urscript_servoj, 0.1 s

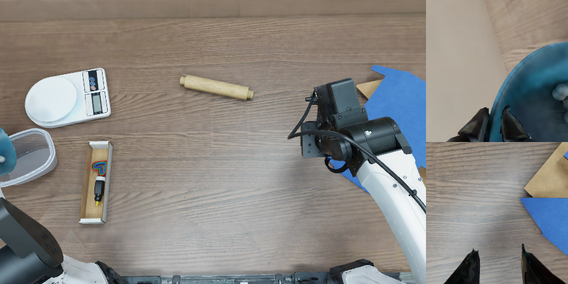R joints 15 77 67 -58 6 13, 300 -195 193, 40 0 -92, 0 -100 0, 29. L joints 34 99 81 -27 -24 65, 354 572 219, 30 70 -65, -22 -61 -76, 8. Camera 26 22 900, 36 0 -93, -2 -100 -1
servoj([0.2704, 1.3408, 1.1690, -1.0040, 0.1128, 0.2199]) # right
rq_move(174) # right
servoj([0.5987, 1.7341, 1.4068, -0.4668, -0.4246, 1.1394]) # left
rq_move(232) # left

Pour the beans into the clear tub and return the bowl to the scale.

rq_move(172) # right
servoj([0.5068, 1.7217, 1.3154, -0.3954, -0.6650, 1.1838]) # left
rq_move(255) # left
